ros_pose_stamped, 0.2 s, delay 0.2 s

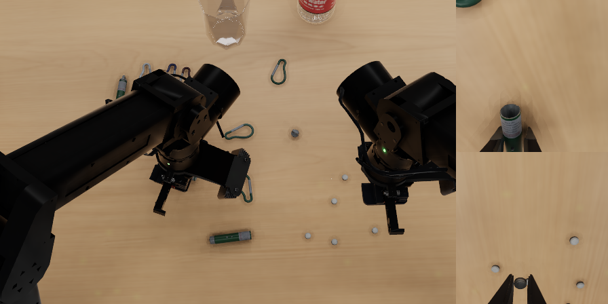R 239 -169 63, 0 0 -100, -100 0 0, 8. L 285 112 13, 3 9 -100, -94 34 0, 13. Camera 0 2 864, 35 4 -94, -2 -100 -5
right_pose: {position: {x: 0.2388, y: -0.1692, z: 0.0626}, orientation: {x: 0.708, y: -0.706, z: 0.001, w: 0.001}}
right_gripper: {position: 0.0076}
left_pose: {position: {x: 0.2852, y: 0.1124, z: 0.0135}, orientation: {x: -0.572, y: 0.819, z: 0.026, w: 0.039}}
left_gripper: {position: 0.0127}

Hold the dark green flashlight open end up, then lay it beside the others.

right_pose: {position: {x: 0.2387, y: -0.1691, z: 0.0626}, orientation: {x: 0.708, y: -0.706, z: 0.001, w: 0.001}}
right_gripper: {position: 0.0000}
left_pose: {position: {x: 0.2848, y: 0.1127, z: 0.0381}, orientation: {x: -0.572, y: 0.819, z: 0.025, w: 0.036}}
left_gripper: {position: 0.0000}
